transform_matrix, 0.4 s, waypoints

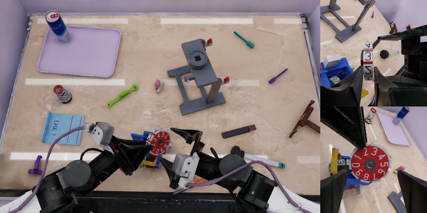R 174 -14 189, 42 90 -12, 82 -32 48, 85. L 173 49 199, 70 -71 -12, -55 -63 55, 16. Camera 1 -10 907, 37 3 -93, 2 -100 -2
right matrix: -0.393 0.819 0.417 0.174 0.298 -0.316 0.901 -0.014 0.870 0.479 -0.120 0.189; gripper: 0.085
left matrix: 0.463 -0.546 0.698 0.173 0.322 -0.630 -0.706 0.049 0.826 0.552 -0.116 0.199; gripper: 0.016

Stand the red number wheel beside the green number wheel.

right matrix: -0.387 0.822 0.417 0.170 0.307 -0.312 0.899 -0.024 0.870 0.476 -0.132 0.186
left matrix: 0.463 -0.546 0.698 0.173 0.323 -0.630 -0.706 0.049 0.826 0.552 -0.116 0.198; gripper: 0.000
